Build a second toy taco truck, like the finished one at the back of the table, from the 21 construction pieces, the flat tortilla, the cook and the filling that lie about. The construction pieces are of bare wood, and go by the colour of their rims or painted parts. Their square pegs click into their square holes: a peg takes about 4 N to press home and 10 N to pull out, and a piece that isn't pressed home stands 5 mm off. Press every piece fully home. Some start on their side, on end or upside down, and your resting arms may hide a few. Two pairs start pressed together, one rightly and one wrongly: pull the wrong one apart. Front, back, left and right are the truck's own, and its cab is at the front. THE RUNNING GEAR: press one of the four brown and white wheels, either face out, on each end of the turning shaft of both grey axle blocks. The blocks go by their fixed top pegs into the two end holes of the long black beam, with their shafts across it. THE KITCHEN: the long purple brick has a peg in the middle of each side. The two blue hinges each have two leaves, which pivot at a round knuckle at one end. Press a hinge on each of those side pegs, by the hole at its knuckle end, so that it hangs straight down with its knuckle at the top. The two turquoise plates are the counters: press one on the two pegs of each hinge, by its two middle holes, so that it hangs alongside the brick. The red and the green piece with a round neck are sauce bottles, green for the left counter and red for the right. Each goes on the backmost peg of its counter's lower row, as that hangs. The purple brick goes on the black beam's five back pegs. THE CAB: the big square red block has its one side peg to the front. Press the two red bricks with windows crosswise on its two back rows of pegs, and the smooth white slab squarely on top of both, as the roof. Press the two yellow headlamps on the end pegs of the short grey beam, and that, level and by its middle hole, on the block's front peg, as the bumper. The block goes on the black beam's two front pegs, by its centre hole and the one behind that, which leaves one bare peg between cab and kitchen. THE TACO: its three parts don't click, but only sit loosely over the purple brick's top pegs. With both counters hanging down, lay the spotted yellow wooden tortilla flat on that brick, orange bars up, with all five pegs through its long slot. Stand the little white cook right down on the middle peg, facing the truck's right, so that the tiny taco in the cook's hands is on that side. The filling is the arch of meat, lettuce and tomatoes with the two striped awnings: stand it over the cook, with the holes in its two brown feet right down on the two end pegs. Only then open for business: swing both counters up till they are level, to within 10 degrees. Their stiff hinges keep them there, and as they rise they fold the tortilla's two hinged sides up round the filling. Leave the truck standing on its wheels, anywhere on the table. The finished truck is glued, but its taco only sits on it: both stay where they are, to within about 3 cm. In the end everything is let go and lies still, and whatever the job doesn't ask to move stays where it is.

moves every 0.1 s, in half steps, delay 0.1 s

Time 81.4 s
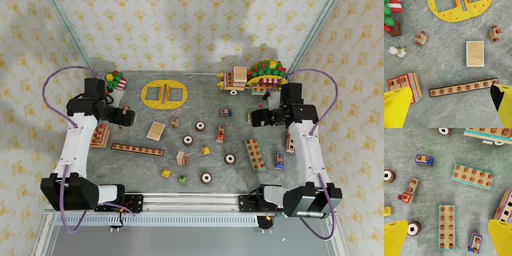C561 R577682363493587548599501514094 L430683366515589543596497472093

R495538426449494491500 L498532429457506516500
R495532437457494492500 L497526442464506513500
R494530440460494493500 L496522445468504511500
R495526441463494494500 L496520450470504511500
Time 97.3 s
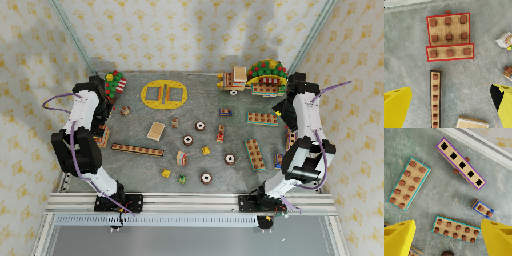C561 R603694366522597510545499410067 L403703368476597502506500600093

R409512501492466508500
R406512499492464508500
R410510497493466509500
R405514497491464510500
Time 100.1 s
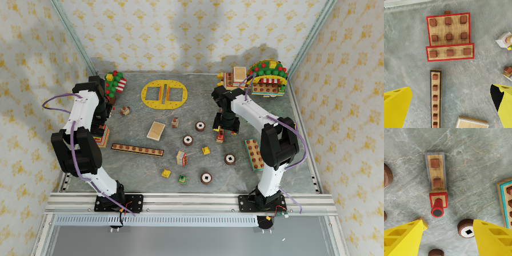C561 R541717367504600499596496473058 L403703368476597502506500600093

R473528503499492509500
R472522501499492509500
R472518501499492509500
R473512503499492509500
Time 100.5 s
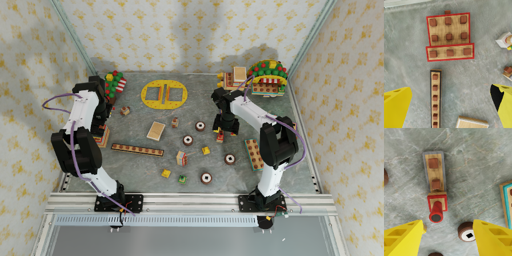C561 R541719367504600499596496473058 L403703368476597502506500600093

R472512501499492507500
R474512500497492508500
R476512499499492507500
R485508500498494505500
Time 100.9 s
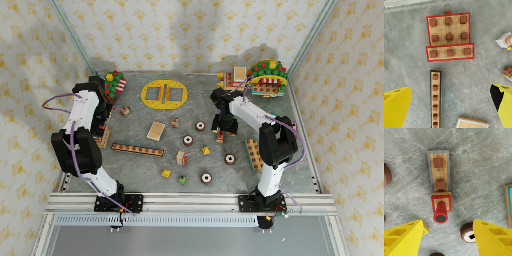C561 R540720367503600499597497475058 L403703368476597502506500600093

R492502501
hold
hold
hold
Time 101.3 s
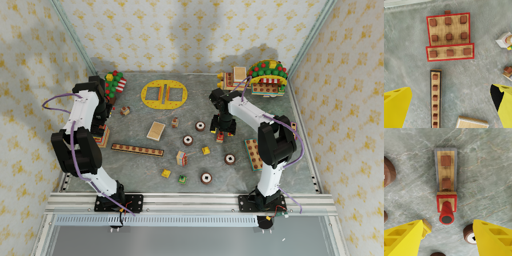C561 R538721367501600498597499477058 L403703368476597502506500600093

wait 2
R498518501
R497534499
R497546497
R498542496
R498534501
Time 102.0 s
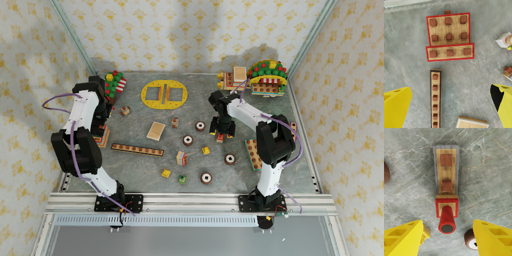C561 R538725367501600497598498478058 L403703368476597502506500600093

R497526503
R499524503
R500524500
R500522500
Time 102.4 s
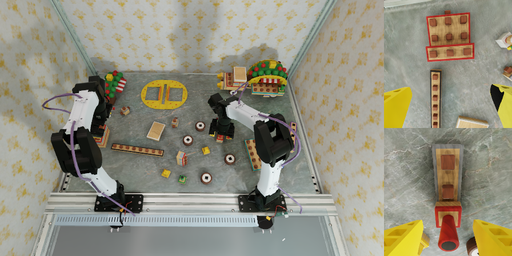C561 R537729367501600498598499478058 L403703368476597502506500600093

R502522499
R502524499
R501518497
R501512497
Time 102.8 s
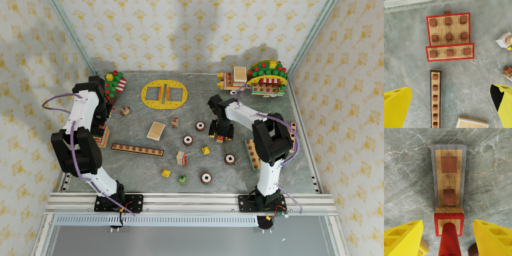C561 R537732367500600498598499478058 L403703368476597502506500600093

R501506497
R503506497
R503506497
R502506495
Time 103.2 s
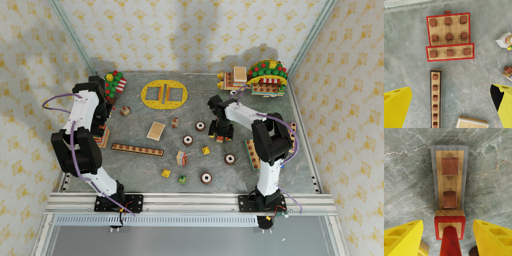C561 R537732367500600499598499478058 L403703368476597502506500600093

R503504497
R501502497
hold
R502500499500500500460
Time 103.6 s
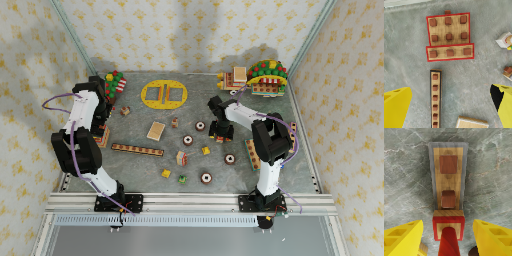C561 R537733367501600498598499478058 L403703368476597502506500600093

R500500500500500500460
R500500500500500500462
R500500500500500500471
R500500500500500500471
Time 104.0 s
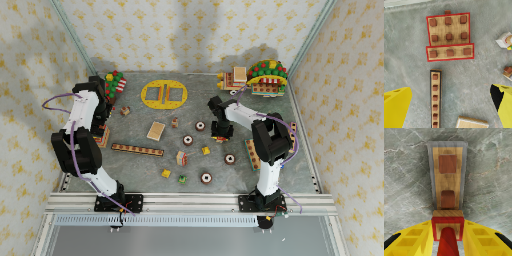C561 R537733367501600498598499478030 L403703368476597502506500600093

R500500500500500500471
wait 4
R500484500 L520498496509506490468
R500468500 L540496492518514477468
R500452500 L558494493527520467483
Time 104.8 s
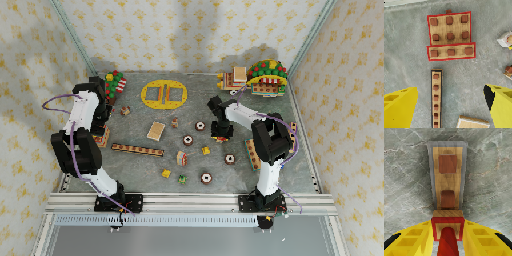C561 R537733367501600498598499478030 L404704367477597502507499600070

R500436500 L567490504534524462500
R496412500508506514490 L570492512536528461500
R494392496512512528490 L572496515535528459500
R497400493512512528490 L556496520528522469500
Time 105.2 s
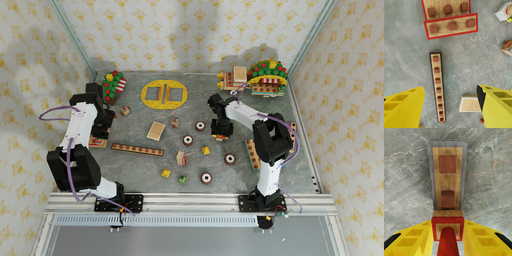C561 R536728367499600499597501478030 L413702362493599515514486598062

R492396491514514533490 L555492522530522468500
R493402488511518537490 L559490521531524465500
R495424487508516529490 L549492518527522471500
R485418485510516535490 L551486518530522468500
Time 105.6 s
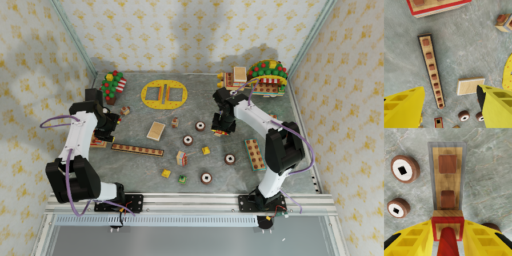C561 R534715367483598508595518473030 L420703360509597525520474594062

R473414483512518538490 L555484518534522466500
R477426488512516534490 L548488517529520470500
R463420490516516539490 L553482519531522470500
R447418492521518543490 L557480522535524465500
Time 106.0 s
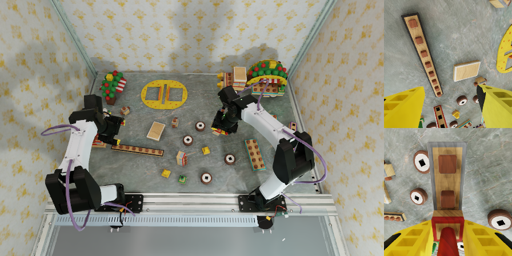C561 R531706364471595512589532467030 L426702358523592532523463590062

R454430498518514538490 L547482519531520470500
R438424496522514543490 L553478517532522469500
R427424496524516546490 L559474521535524465500
R438434496522514541490 L549478518532520469500
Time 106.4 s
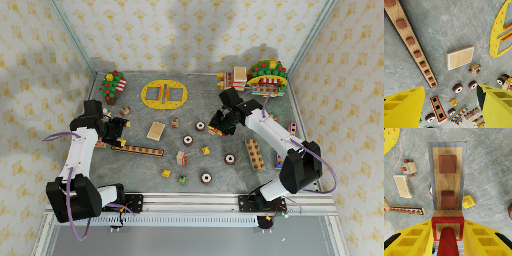C561 R525701361458589519581546463030 L433702357536585538524452584062

R429428497526516546490 L555474518534522468500
R423426502527520549490 L560468518539524464500
R434434502525516544490 L551470518535522470500
R427430507528520547490 L556468515536524467500
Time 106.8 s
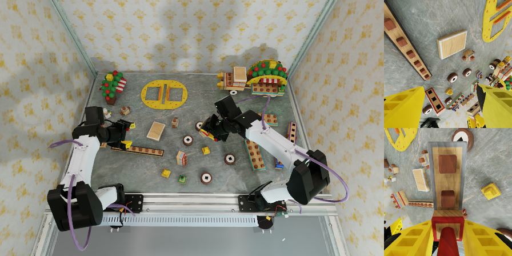C561 R515698356447581526570559461030 L439702356550575543522441578062

R420430512532524550490 L561464516539526464500
R432434509529520544490 L554468514535524470500
R427430511532522550490 L559462512536524467500
R423424517536526554490 L566458511539526464500
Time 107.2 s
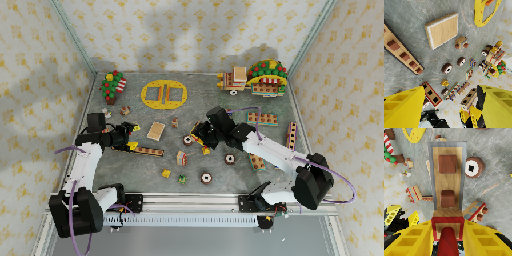C561 R505698351437571532559570460030 L445702355561564547520431569062

R436426518534524549490 L557462511534522466500
R428424515533524553490 L559458510535524464500
R423422519536528559490 L563452510540526461500
R436430518533524551490 L555456507536524467500
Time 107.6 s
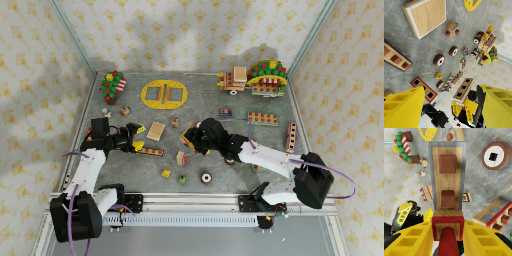C561 R495698348430558542545581462030 L452702354572551547515422561062

R435448517530526555490 L556450504537524465500
R442452522530528557490 L555444507540524466500
R448452522529526553490 L551450502536524467500
R464436522525520544490 L552448500538524467500
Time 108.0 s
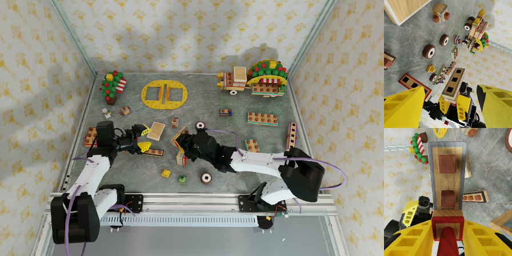C561 R486703346427545551531589466030 L459702353581536546508415553062

R480412530522518541490 L550446500541524468500
R491410530519514535490 L551450498537526469500
R494428522515510526490 L537450500533520475500
R496438517513508521490 L532446499532518478500
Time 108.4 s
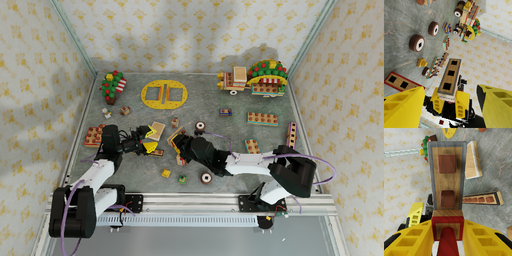C561 R483701347426535557520593469030 L465702352588522543500411545062

R496444517512506519490 L529450496531518480500
R497448512511506517490 L531458491529518481500
R498456510508504514490 L528462490527518482500
R499464507507502510490 L528462488528518484500
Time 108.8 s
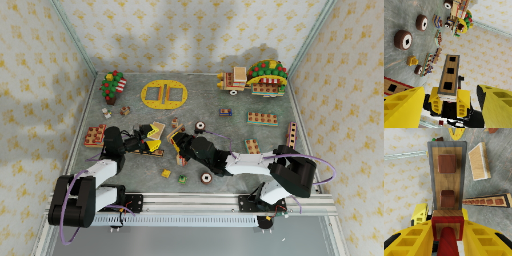C561 R483698348426530560515595472030 L468700353590512541494408539062

R497474503505500507490 L528460488528518484500
R499478503504500505490 L523462488527516486500
R498486501 L517466489524514490500
R498492501 L511468489521512493500
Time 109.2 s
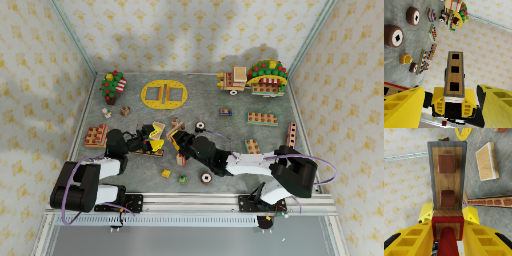C561 R483695349425526561512596474030 L471698353592505539490407535062

R498496501 L508472488517510495500
R498496501 L508480488514510496500
R498496501 L508484488512510497500
L509486490512508497500
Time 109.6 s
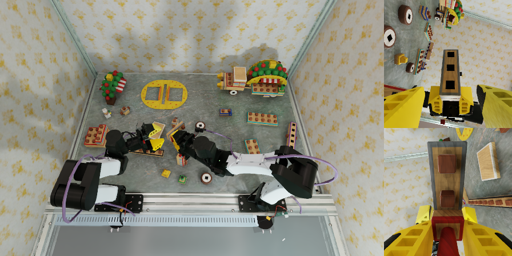C561 R483694349425525561511596474030 L471696352593502538489405531062

L506490493508506499500
L503492497506504500500
L500496500
hold
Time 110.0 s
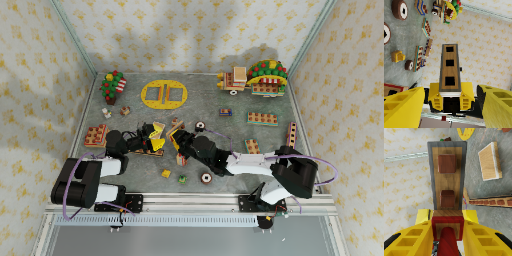C561 R482694349425525561511596474030 L472695351594499534489405528062

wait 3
R500504500
hold
R499504498 L509500507
R499504498 L518500512502500499500
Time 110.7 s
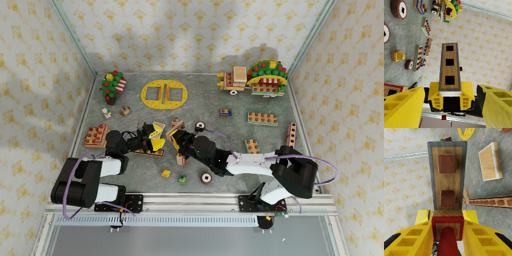C561 R482694349425525561511596475030 L472695351594499534489404528062

L523500514503500497500
L516492517507498497500
L513482521509496496500
L512476523511496495500
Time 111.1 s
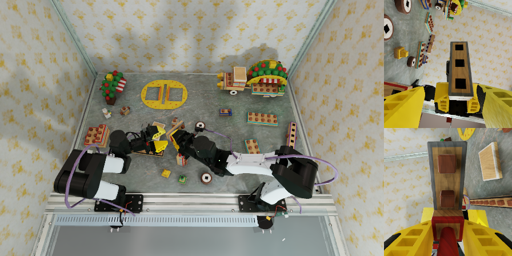C561 R482694349425525561511596475030 L475698350595500530491405530062

L516482522508496494500
L516486522505496496500
L515486520505494496500
L510482519507494495500
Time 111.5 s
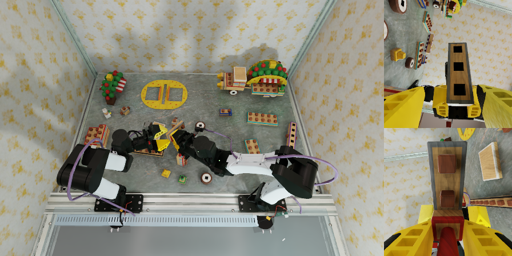C561 R482694349425525561511596475030 L477697352596499529490405529062

L505486517505494496500
L503486516503494497500
L502484514505494496500
L502484514505494496500
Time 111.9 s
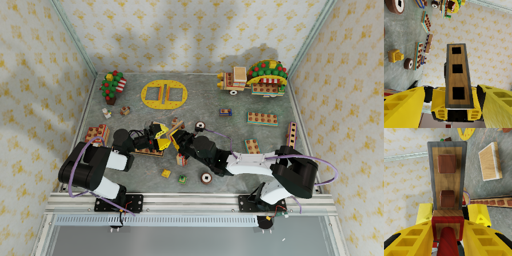C561 R482694349425525561511596475031 L478697352596498529490404528062

L502486514503494497500
L501490513501494497500
L499494509
L499498503
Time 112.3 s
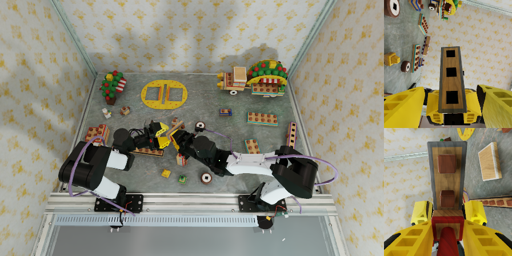C561 R482694349425525561511596474031 L479696354595496531488404526062

hold
hold
hold
hold
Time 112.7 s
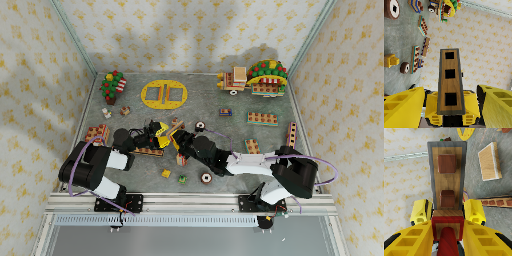C561 R482694349425525561511596474031 L479696354595496532487404526062

L502500499
L503500501499500498500
L508498503
L513500505
L516502506
L515502509
